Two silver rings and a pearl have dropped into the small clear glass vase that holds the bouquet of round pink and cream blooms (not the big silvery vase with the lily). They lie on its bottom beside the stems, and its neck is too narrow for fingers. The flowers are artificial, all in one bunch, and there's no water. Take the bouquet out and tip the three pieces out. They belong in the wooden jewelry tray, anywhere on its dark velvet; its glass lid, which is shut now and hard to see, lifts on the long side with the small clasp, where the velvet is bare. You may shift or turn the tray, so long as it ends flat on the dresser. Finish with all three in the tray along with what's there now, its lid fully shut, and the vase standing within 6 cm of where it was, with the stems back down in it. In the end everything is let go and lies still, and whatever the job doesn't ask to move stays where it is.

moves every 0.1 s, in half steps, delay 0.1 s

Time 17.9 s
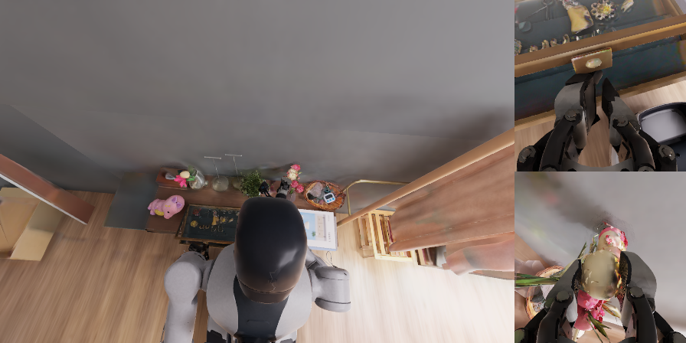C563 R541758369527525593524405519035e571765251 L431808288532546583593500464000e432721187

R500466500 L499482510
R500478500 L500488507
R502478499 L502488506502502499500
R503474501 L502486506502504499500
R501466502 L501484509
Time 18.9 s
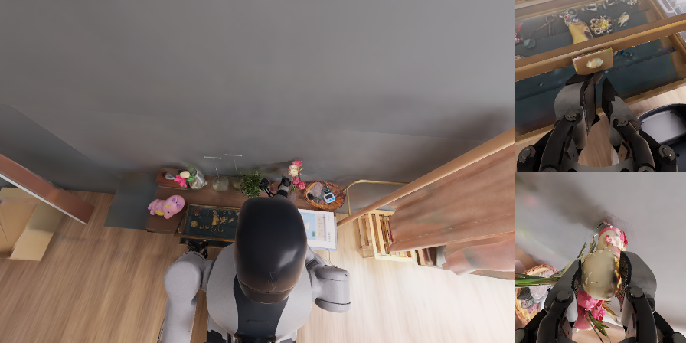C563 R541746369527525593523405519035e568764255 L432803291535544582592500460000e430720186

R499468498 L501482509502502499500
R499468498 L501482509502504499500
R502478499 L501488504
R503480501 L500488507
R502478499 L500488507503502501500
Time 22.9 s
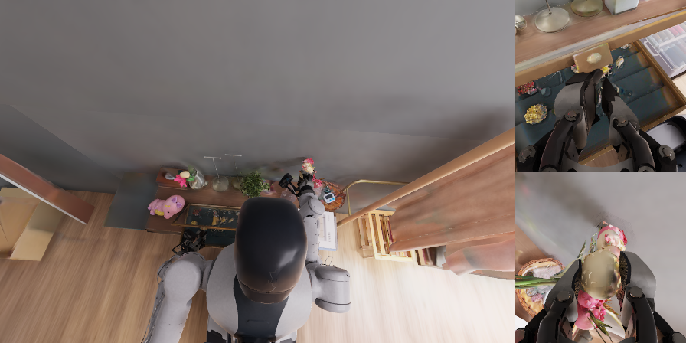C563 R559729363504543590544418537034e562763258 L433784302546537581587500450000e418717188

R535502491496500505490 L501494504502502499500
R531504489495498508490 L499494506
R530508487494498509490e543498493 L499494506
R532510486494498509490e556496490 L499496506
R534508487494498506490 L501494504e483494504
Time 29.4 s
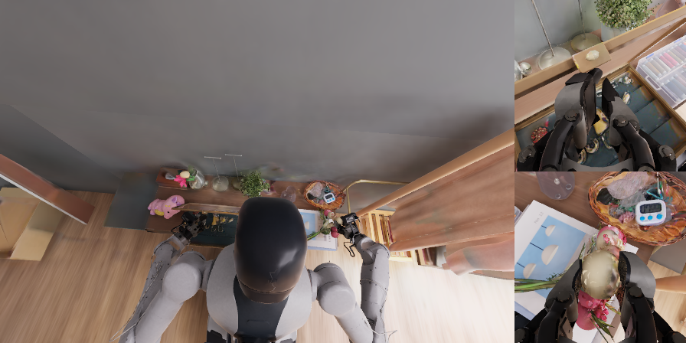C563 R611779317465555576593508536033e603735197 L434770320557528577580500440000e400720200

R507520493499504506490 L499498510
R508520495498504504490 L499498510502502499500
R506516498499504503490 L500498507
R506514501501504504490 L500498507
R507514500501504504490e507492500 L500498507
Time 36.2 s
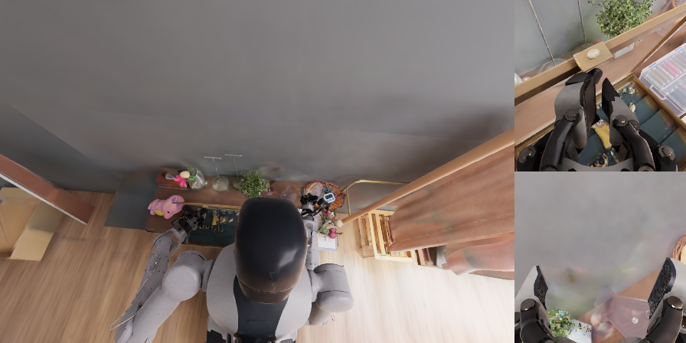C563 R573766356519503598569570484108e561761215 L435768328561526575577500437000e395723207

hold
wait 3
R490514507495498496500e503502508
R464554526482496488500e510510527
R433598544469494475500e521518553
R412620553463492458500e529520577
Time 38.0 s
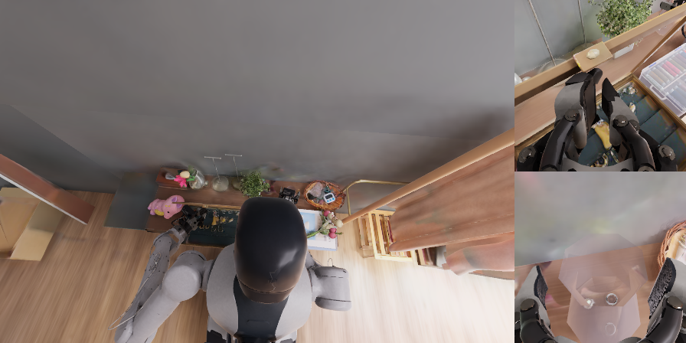C563 R554800371529521594596501471108e570765243 L435768328561526575577500437000e395723207

hold
hold
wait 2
R500500500500500500460
R500500500500500500460
R500500500500500500460
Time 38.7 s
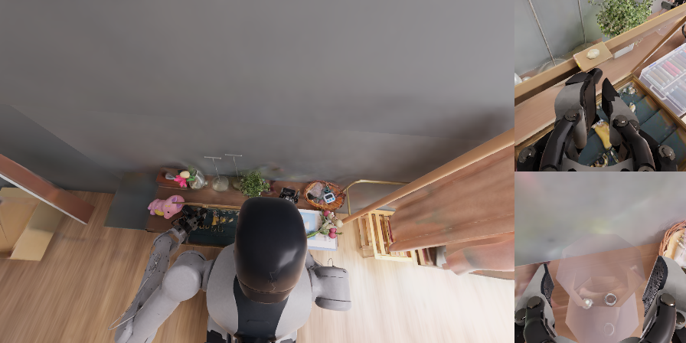C563 R555800371529521594596500471086e570765243 L435768328561526575577500437000e395723207

R500500500500500500460
R500502500500500500460
R500502500500500500460
R500500500500500500460
hold
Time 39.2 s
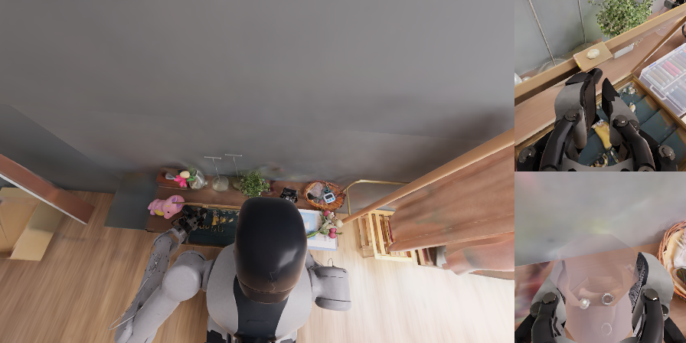C563 R555800371529521594596500471065e571765243 L435768328561526575577500437000e395723207

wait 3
R498496501502498499490e504500499
R498480504505488497490e523498495
R493458504512474492490e549492487
R488436500518464488460e573486483
R473422489521452484460e591476479
R454416470518440481460e604464477
R438418445516432477490e613452476
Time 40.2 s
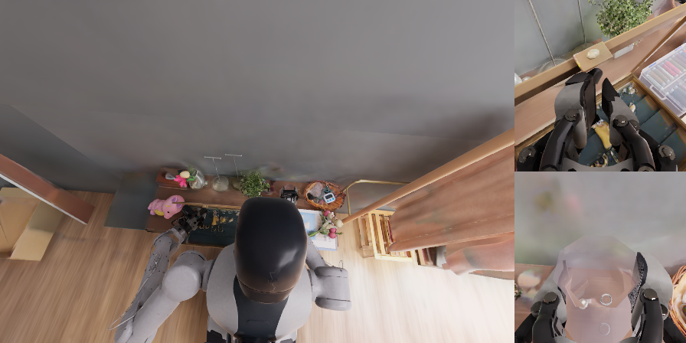C563 R549788370499509600600494502063e586761239 L435768328561526575577500437000e395723207

R424428416512428478490e614438478
R411440386507424478490e613426479
R408454359503422479490e603416483
R416468340499422479490e594410486
R431480332494428480490e580410491
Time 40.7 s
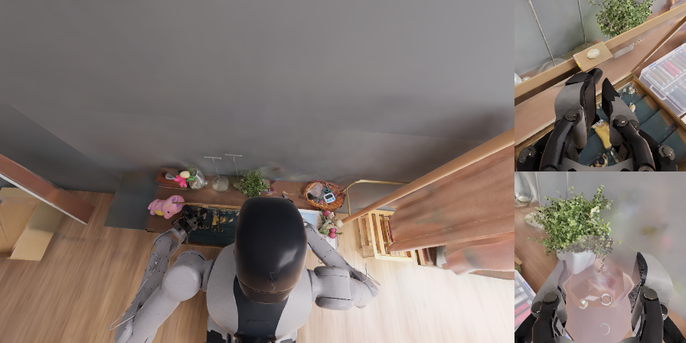C563 R526774343437510577574477563063e612745234 L435768328561526575577500437000e395723207

R449486338491438482490e565416493
R462488355488448486490e550426496
R477490388491460489490e533442500
R488492431494476494490e520464501
R496494472499492498490e508484502
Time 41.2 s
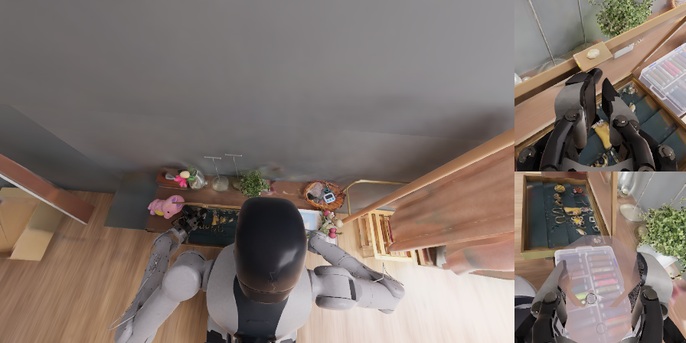C563 R515772309411525539534477591063e625728233 L435768328561526575577500437000e395723207

R497494492
R496494498
R496492498
R497492499
R497494499
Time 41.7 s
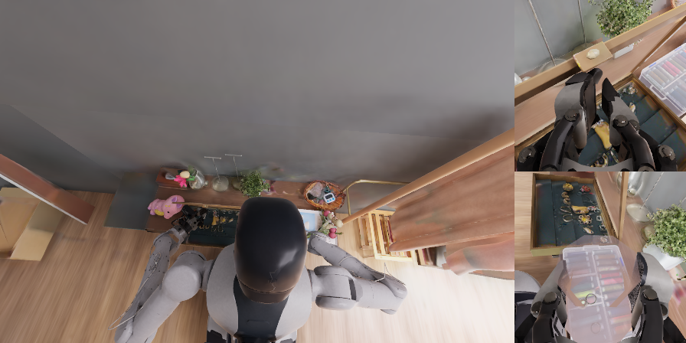C563 R515772307411526537532477592063e626727233 L435768328561526575577500437000e395723207

hold
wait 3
R497502502e497504502
R489506505503498501490e493516507
R473514510509494499490e484532515
R456518512514490500490e475546528
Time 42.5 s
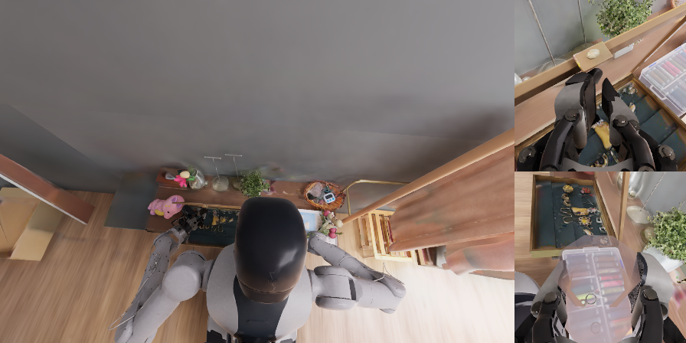C563 R513772307410525537531475592063e625729235 L435768328561526575577500437000e395723207

R435518514519486500490e467556541
R416520510522482497490e458560556
R397520503527476494490e450560573
R382522496533470493490e442554591
R373520488538462489490e433544606
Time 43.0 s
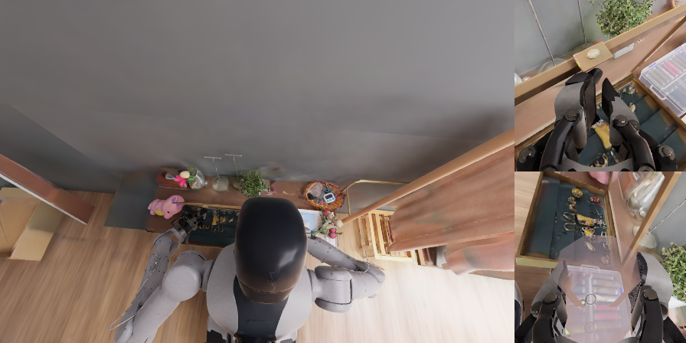C563 R494779308406523526514456589063e616741248 L435768328561526575577500437000e395723207

R372524476543456486490e428528616
R380528471549454480490e425510623
R395540468554452477490e424492624
R416548474556450473490e423476620
R439556483555452471490e425462609
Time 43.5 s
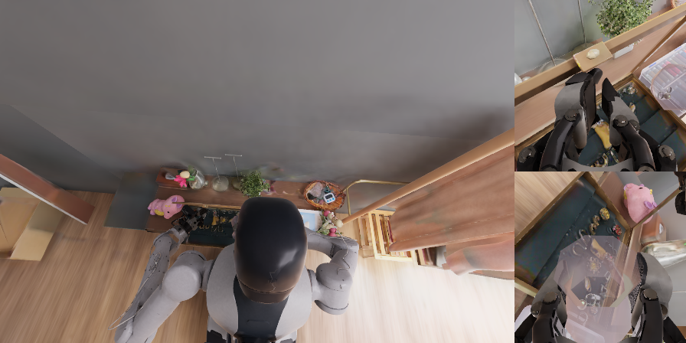C563 R467788300406534500473425561063e599745275 L435768328561526575577500437000e395723207

R459556496555458471490e431454595
R478556507552462473490e438450581
R492548517545468478490e449452564
R500536522534476483490e462462544
R501520516521486489490e476476525
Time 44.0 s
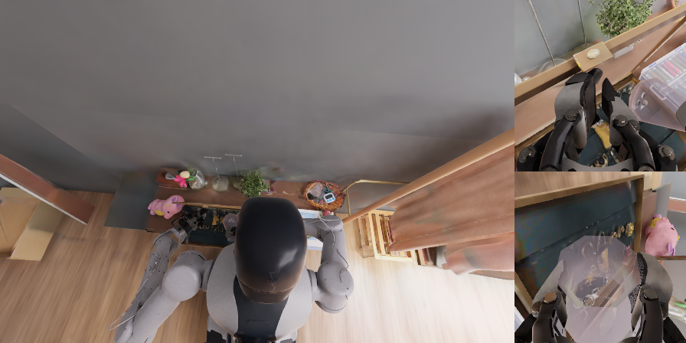C563 R460802300418557489442419512063e584735294 L435768328561526575577500437000e395723207

R499508510509496496490e489488512
R500502507
R500502507
R498500508
R497500507
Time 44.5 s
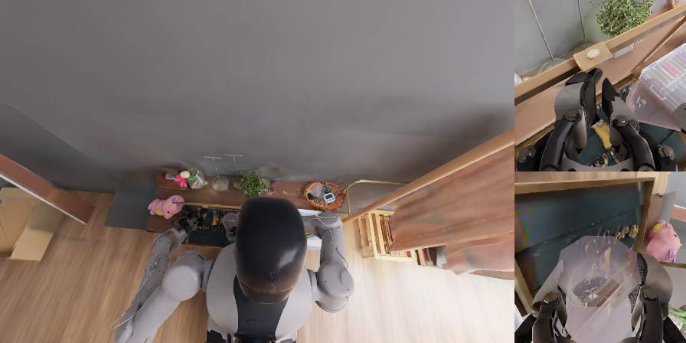C563 R460804300421560489439421505063e582732297 L435768328561526575577500437000e395723207

R497500507
R499500506
hold
hold
hold
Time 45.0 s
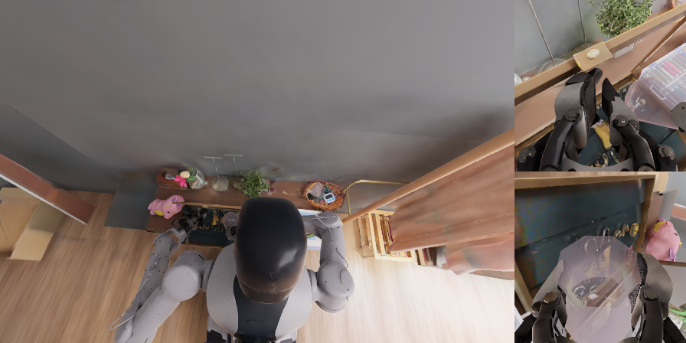C563 R460804301421560490439421504063e581732298 L435768328561526575577500437000e395723207

hold
R494506499511492498490
R489514498522484497490
R485514495528480499490
R488516496528482496490
R486516497528482496490
R486516497527482497490
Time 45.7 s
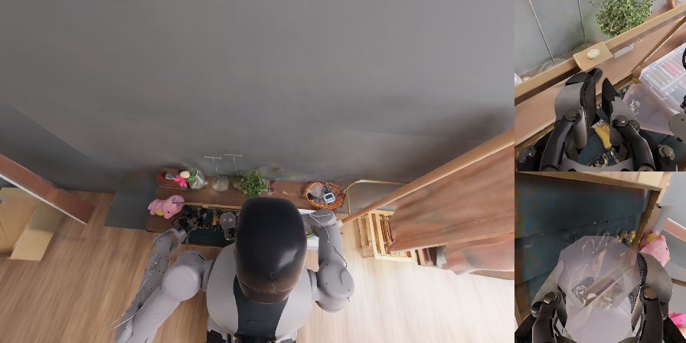C563 R457807301423564492439424480063e576731300 L435768328561526575577500437000e395723207

R486516497527482497490
R486516497527480497490
R486514497527480497490
R487514499528482499490
R492508498516490499490
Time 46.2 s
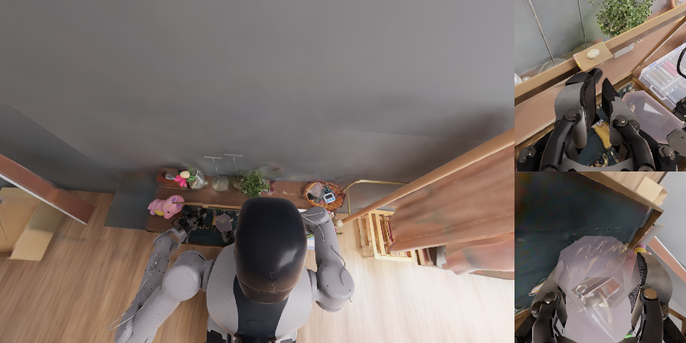C563 R454811300426567495443434452063e570728303 L435768328561526575577500437000e395723207

R495506496514492500490
R496508501522490500490
R498508497524490504490
R497504495522492505490
R501504494519492504490
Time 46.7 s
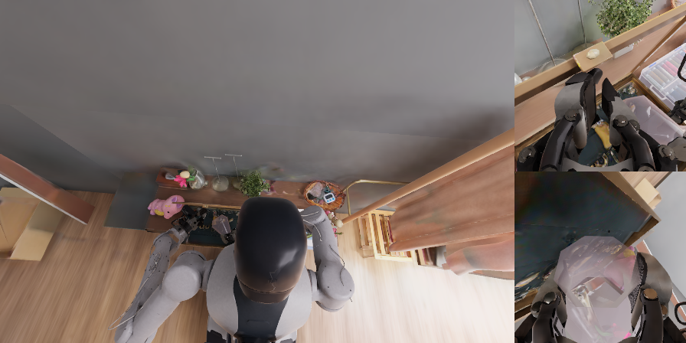C563 R453813300425566501449443436063e567727303 L435768328561526575577500437000e395723207

R501502494518494505490
R502500496517496508490
R502500496516496506490e485484510
R506504494516496506490e479478511
R502500496520492506490
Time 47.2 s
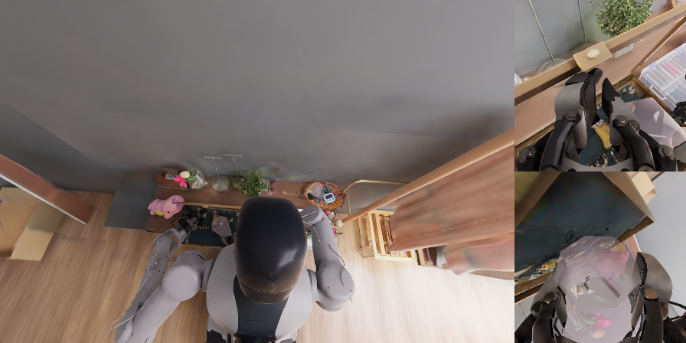C563 R453813299421561508455451425063e565727304 L435768328561526575577500437000e395723207

R503500493518492505490
R502500496518496505490
R503500498519496507490e474484508
R502502492517494508490e465480509
R503502493518492505490
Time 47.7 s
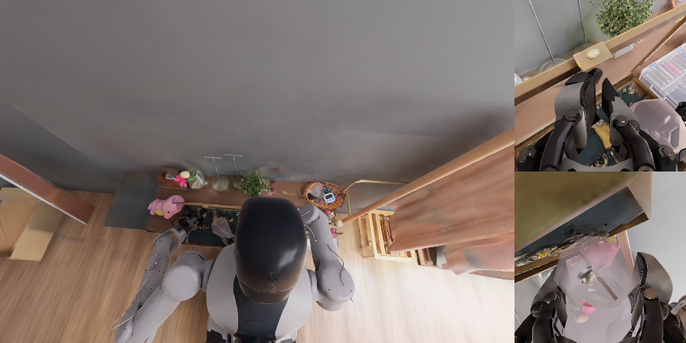C563 R454813298417554513461461416063e562724305 L435768328561526575577500437000e395723207

R502500496518496505490
R501500502509498503490e482492502
Re483490504
hold
hold
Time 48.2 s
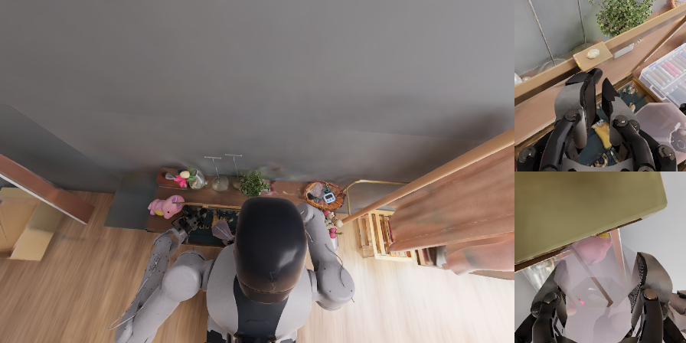C563 R454813297415551515465467412063e557722306 L435768328561526575577500437000e395723207

hold
hold
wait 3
R501502502499502498490e503502501
R500504500492504495490e511506498
R499504498480508492490e524512496
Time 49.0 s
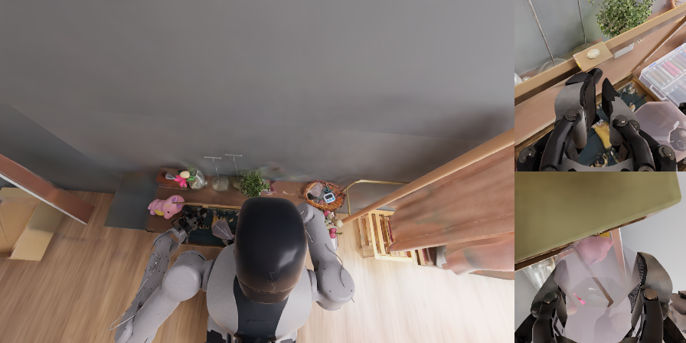C563 R454813298416551515464467413063e558722306 L435768328561526575577500437000e395723207

R499500498472510490490e534516494
R501496502466512489490e542518491
R504488502462512489490e548522490
R507480503461510492490e553522487
R513472506461508492490e554520484
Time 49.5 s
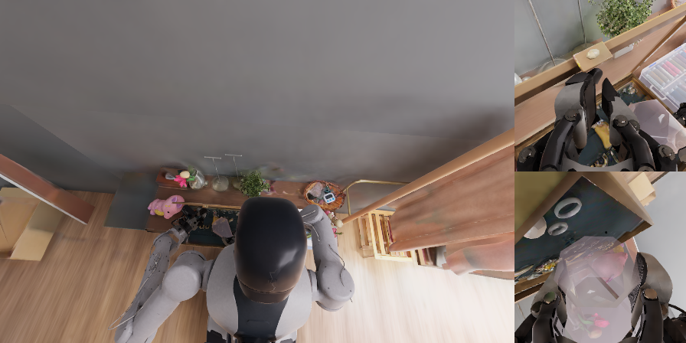C563 R454813298423563506453450427063e567726304 L435768328561526575577500437000e395723207

R519466507462506494490e553518482
R520462508467504498490e548516483
R520466508473504499490e541514483
R518472505478502500490e532510486
R513480501486500500490e519506492
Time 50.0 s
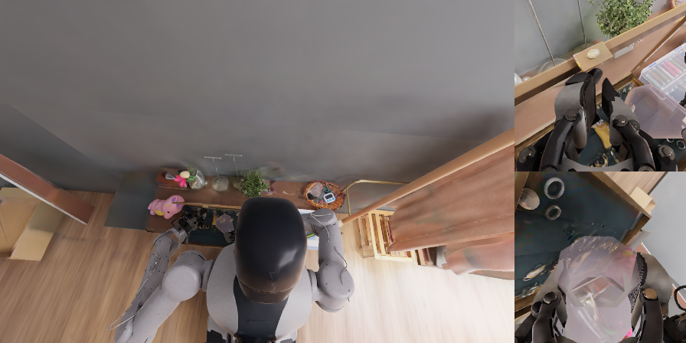C563 R459806299426567490448434446063e578730300 L435768328561526575577500437000e395723207

R504490499493500500490e509502496
R499494496
R498498494
R498498494
R499498496
R499498496
R499498496
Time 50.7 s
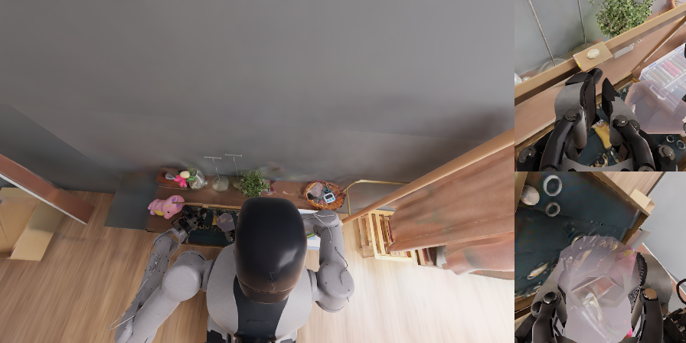C563 R460804300426566487448432449063e580731299 L435768328561526575577500437000e395723207

hold
hold
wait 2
R502500499498502501490e503502498
R504496495492506503490e510506493
R506492491482512505490e517512486
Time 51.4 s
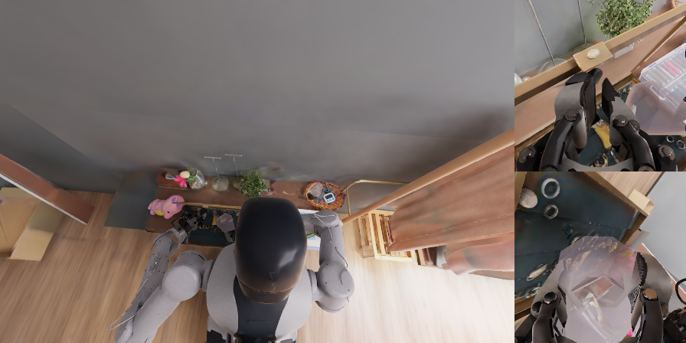C563 R460803299426566486448431450063e581731299 L435768328561526575577500437000e395723207

R508486487469518508490e528520477
R515482486462522511490e537524469
R519476485454526513490e544526462
R526472488449532514490e550528453
R532468494446536516490e556528444
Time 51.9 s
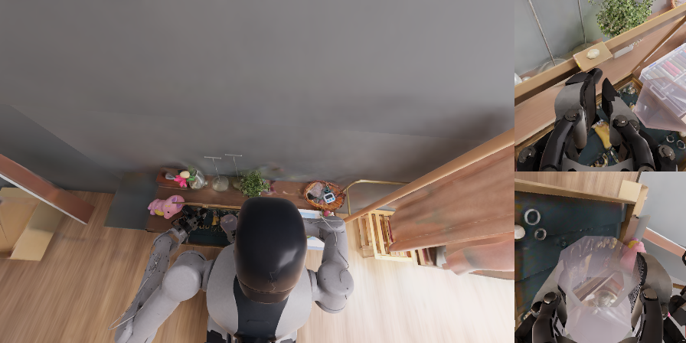C563 R463798296417553482449415486063e588736292 L435768328561526575577500437000e395723207

R540466503441538519490e559526437
R548464511439540521490e560520432
R558464519438542519490e562514426
R567466526441542519490e562506423
R577468533442544521490e561500422
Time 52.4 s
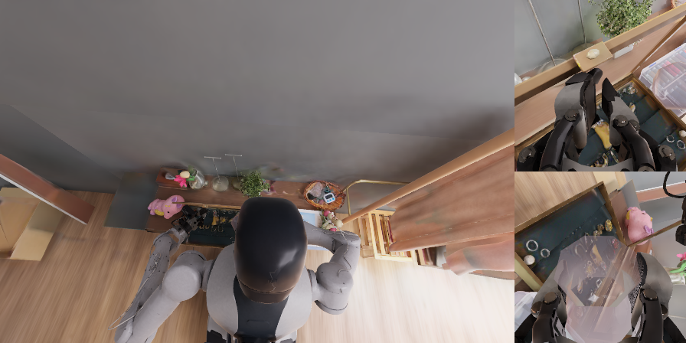C563 R474788299405529491470417548063e603741276 L435768328561526575577500437000e395723207

R585472538445544522490e558492421
R592476538448542520490e557484422
R597480539452542517490e553476427
R601484537456540517490e549470432
R598488534462538515490e543464438
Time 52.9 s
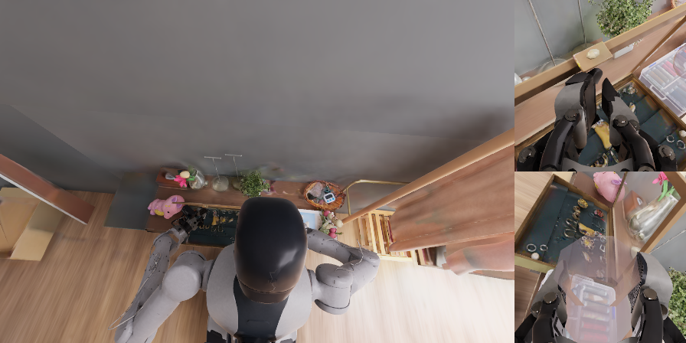C563 R496781310403513520510449585063e617738257 L435768328561526575577500437000e395723207

R594490530466534513490e538462444
R587490524470530513490e533462452
R580490520475526509490e529462460
R568494516481522508490e522464469
R554494513484518505490e518470476
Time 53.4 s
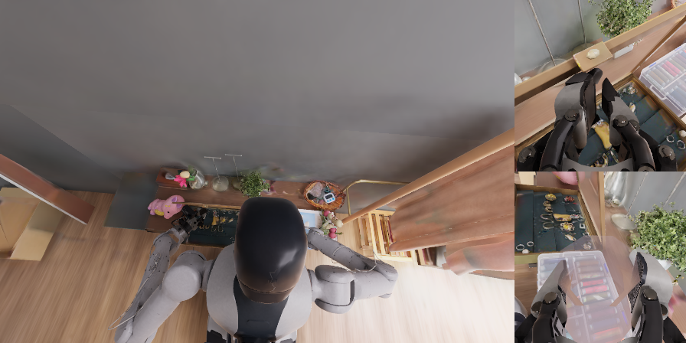C563 R518778318411512543540476589063e625729246 L435768328561526575577500437000e395723207

R539496505489512505490e512478482
R523496502492506503490e508486490
R509498499e502494496
hold
hold
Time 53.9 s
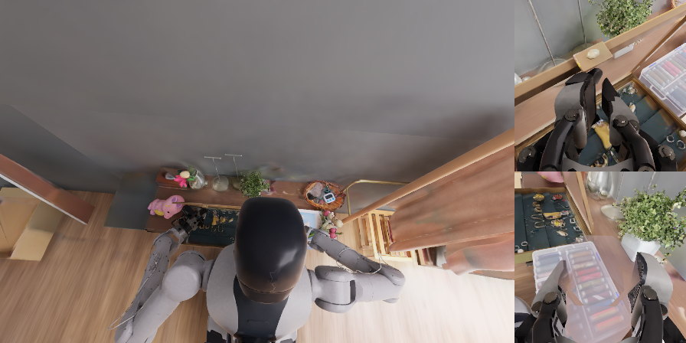C563 R525778319414513549547484587063e627725242 L435768328561526575577500437000e395723207

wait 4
R499500510503504501490e496508501
R499500539508512502490e489524505
R499500579512526504490e473548510
R502500613515538505490e459568515
R511498634514550507490e443582516
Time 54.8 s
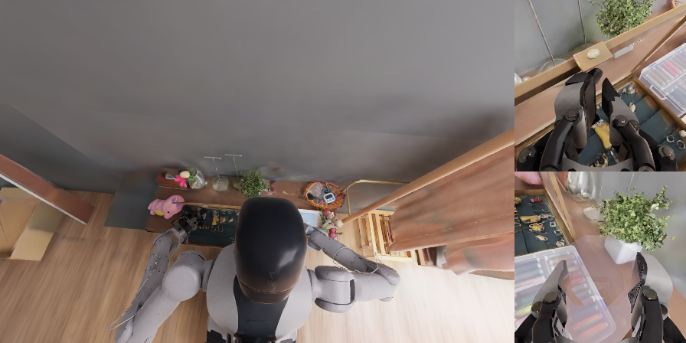C563 R526778330421509561558479578063e623731243 L435768328561526575577500437000e395723207

R525500644514560510490e429590516
R541506643509568513490e413592514
R555518631501574516490e401590513
R566532608493574519490e391582509
R568550578487572520490e387570507
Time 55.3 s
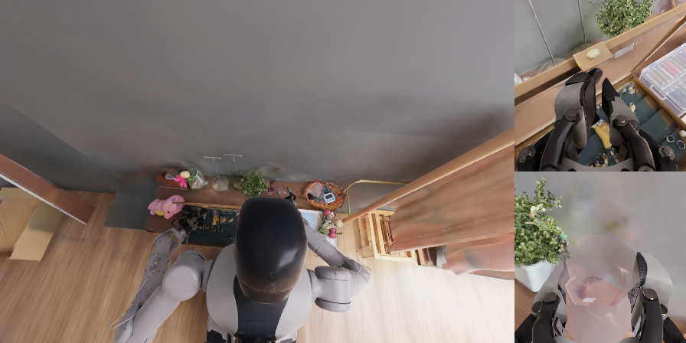C563 R539780365469499595593481530063e605751247 L435768328561526575577500437000e395723207

R564564547482570519490e390556503
R551574519477562520490e396544501
R534570501479550519490e412530500
R522558490483536514490e432520499
R509536492488522508490e457510500
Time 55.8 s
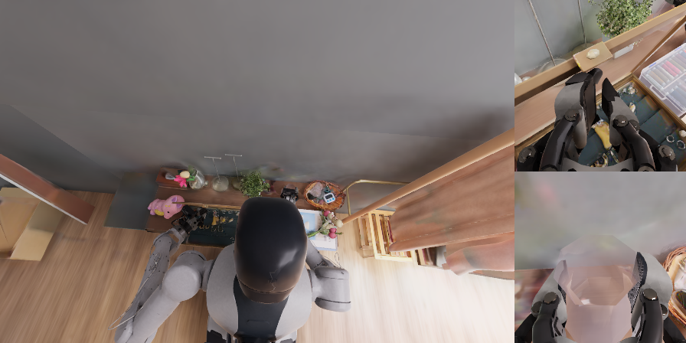C563 R554796372522514596598496478063e582763247 L435768328561526575577500437000e395723207

R499514496495508503490e481504500
R497504499
hold
hold
R497504499
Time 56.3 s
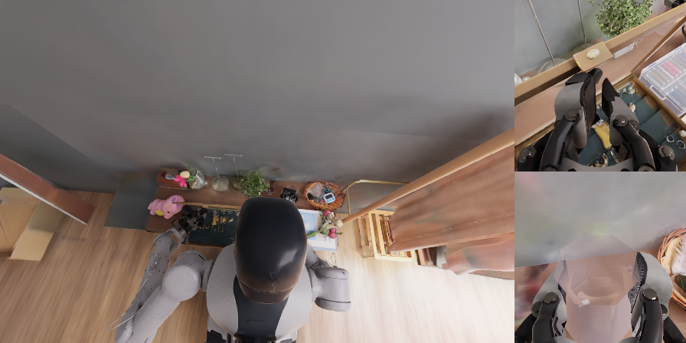C563 R555799372528518594596497472063e577764247 L435768328561526575577500437000e395723207

R497504499
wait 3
R499502498500500500540
R500502500500500500540
R500502500500500500540
R500500500500500500520
R500498500500500500506
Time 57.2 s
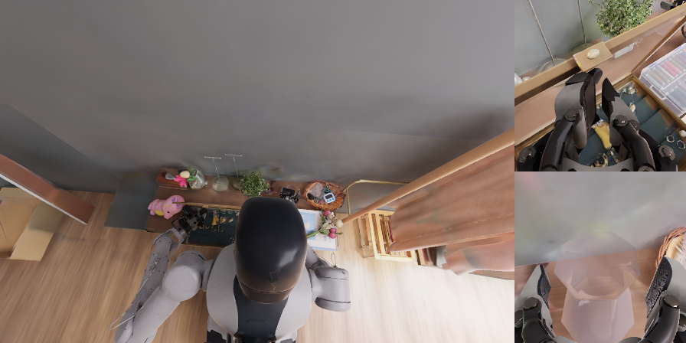C563 R555800371528518594596497472104e577764247 L435768328561526575577500437000e395723207

hold
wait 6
R501502497498500508500e498502494
R498502489496502531500e492504474
R499494479498502559500e484506446
R506472470504504579500e477504422
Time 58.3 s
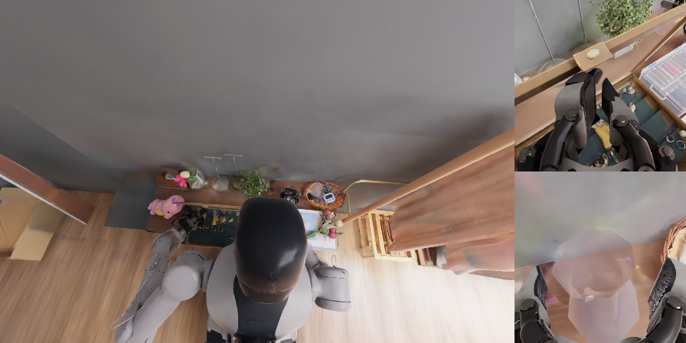C563 R554799370524524594595512472108e576764243 L435768328561526575577500437000e395723207

R531442463513508585500e475500407
R561408458523510583500e472492399
R587384450532514575500e473486400
R603376445536516558500e477480410
R592390447532512539500e481480427
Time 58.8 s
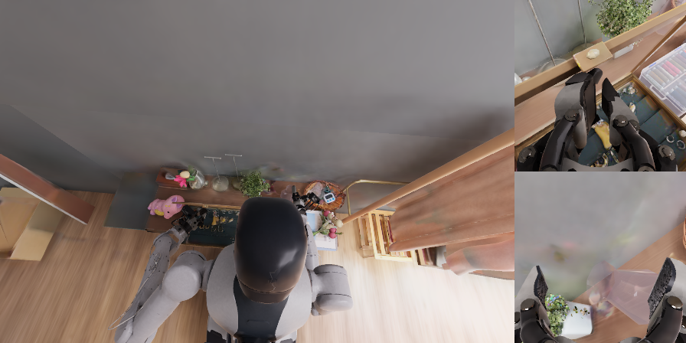C563 R565778361512518598562576479108e571763222 L435768328561526575577500437000e395723207

R562430459520508520500e487486454
R527474480507504507500e493492478
R506496494
hold
hold
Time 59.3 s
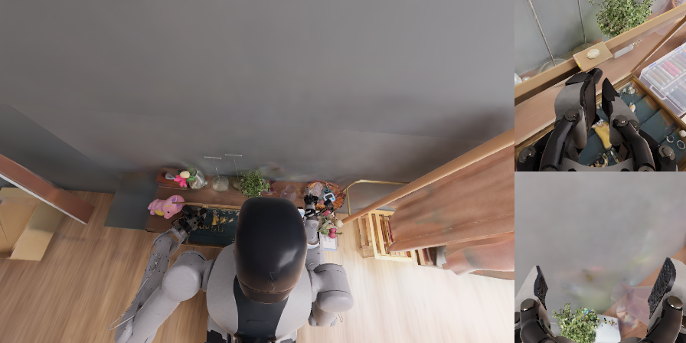C563 R576766355514508599550586486108e569760213 L435768328561526575577500437000e395723207

hold
R506502498501498497500e502498496
R522506490501492490500e516494487
R545514478497484478500e534486475
R564520463493476467500e552476466
R574520449490468459500e565466460
R580518436486462449500e575458458
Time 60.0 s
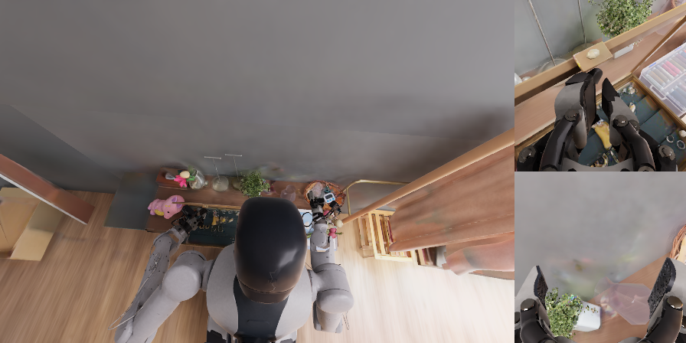C563 R583768350500508600565576494108e576757208 L435768328561526575577500437000e395723207

R582518425481458441500e579450460
R581518419476454437500e578446466
R580514414473456437500e574444471
R578510418473460441500e567444478
R570506428475466447500e555450485
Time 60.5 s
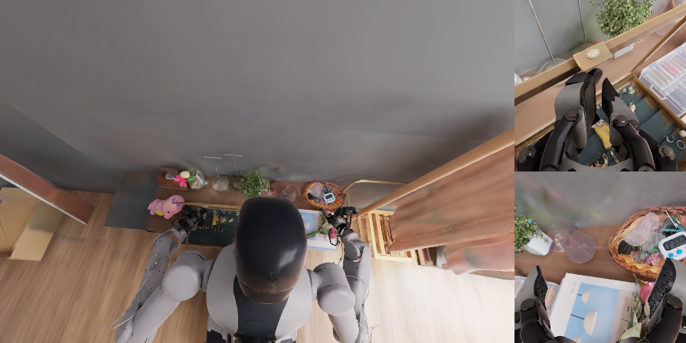C563 R601772330470534589592536517108e593745200 L435768328561526575577500437000e395723207

R558502446480474458500e542462491
R539498468488486474500e526476495
R518498488496496491500e511488498
R505502497
hold
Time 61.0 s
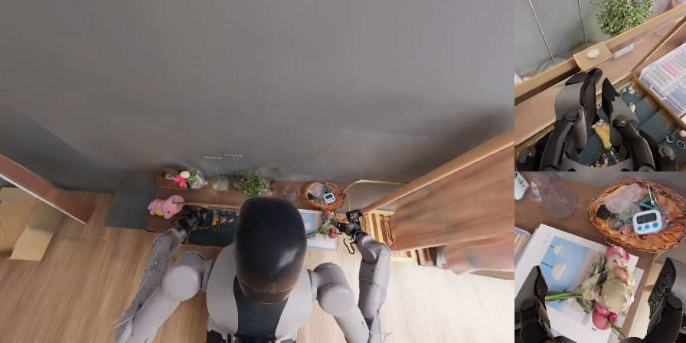C563 R610772320467552579595516529108e600738198 L435768328561526575577500437000e395723207

hold
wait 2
R509520499e499502503
R521568489501500497500e491510504
R523606477e483518504
R511596473498502504500e482518502
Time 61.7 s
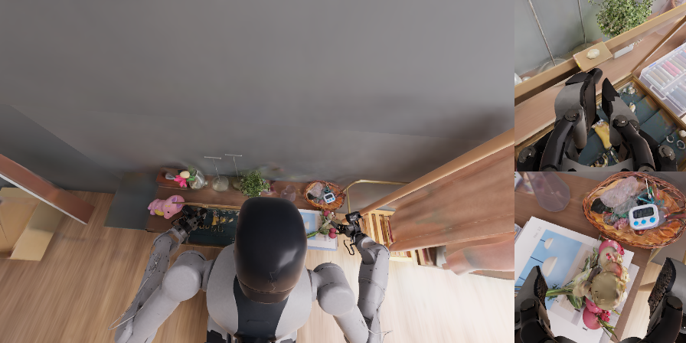C563 R613780319468552579595513530108e600739198 L435768328561526575577500437000e395723207

R500548486e489510502
R499510498
hold
hold
hold
R501498502500500500460
